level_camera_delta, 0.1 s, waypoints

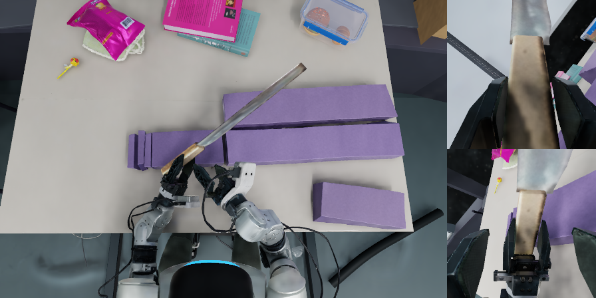R -9 675 118, -55 36 75, 63 77 10, 66. L -63 721 148, 44 -40 80, 58 81 8, 34. Camera 854, 4 97 24, 100 -4 0

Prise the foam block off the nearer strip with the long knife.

R499499499500500501499 L506493498502502496466
